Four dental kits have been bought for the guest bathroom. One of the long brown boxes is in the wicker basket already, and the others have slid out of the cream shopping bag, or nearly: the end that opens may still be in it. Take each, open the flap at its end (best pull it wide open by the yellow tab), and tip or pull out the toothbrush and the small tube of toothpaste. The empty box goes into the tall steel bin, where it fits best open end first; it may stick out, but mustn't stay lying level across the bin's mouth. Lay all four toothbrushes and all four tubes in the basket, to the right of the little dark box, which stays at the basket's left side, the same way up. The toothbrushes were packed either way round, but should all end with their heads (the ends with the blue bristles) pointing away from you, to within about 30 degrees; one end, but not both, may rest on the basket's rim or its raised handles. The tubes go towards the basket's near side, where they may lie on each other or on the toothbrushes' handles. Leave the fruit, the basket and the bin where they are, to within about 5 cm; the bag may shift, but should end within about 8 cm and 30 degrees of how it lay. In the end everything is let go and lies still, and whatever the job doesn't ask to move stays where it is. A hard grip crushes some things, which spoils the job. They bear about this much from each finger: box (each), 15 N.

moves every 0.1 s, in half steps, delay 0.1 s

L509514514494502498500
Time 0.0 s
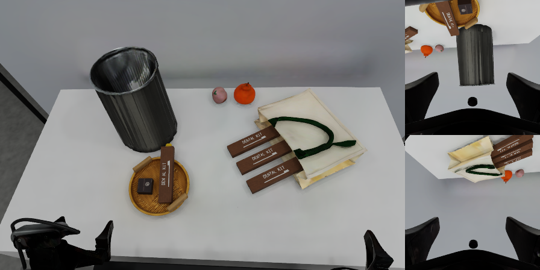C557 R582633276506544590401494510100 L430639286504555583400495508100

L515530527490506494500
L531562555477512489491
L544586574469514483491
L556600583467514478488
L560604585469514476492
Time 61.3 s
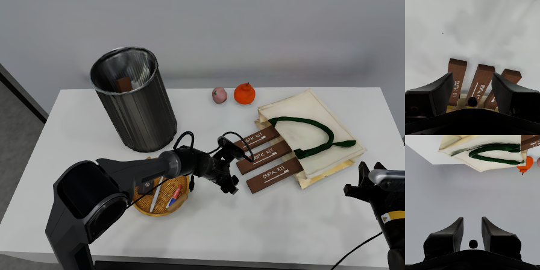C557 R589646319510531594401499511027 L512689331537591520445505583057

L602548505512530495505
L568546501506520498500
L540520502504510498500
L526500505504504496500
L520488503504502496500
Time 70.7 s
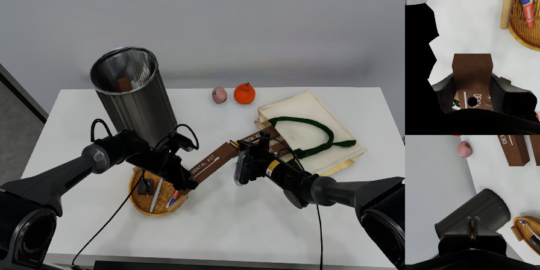C557 R516667349447536576471577443003 L482670321552586499445534576044

R506522490449530571500
R501520488451530570500
R499520486450530573500
R497520486450530573500
R497520486450530573500
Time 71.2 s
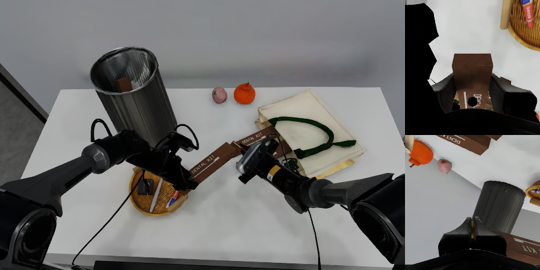C557 R517671348446536576430530436003 L482670321552586499445534576044

R495518484450530573500
R493516482450530573500
R491514482449532571500
R489512483449532571500
R487510483449530569500
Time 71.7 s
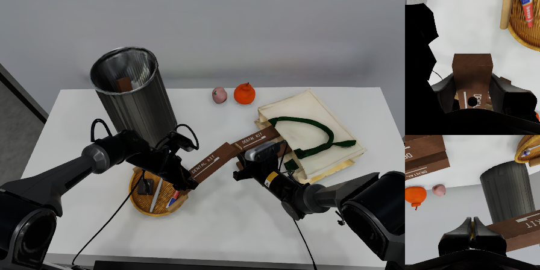C557 R516675345446535576416470454003 L482670321552586499445534576044

R487506483451528568500
R489504487463522554500
R491504488472516541500
R496502492483510523500
R500502494493504510500
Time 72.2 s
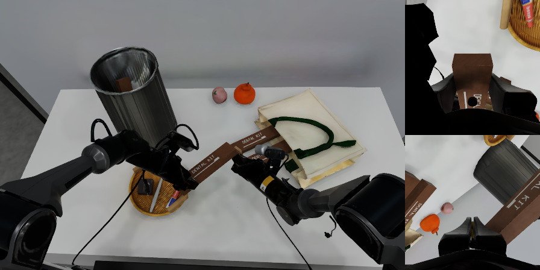C557 R513676343446535576430430482003 L482670321552586499445534576044

R502502496
R502502496
R500502496
R500502496
R502502496
R502502496
R500502496
hold
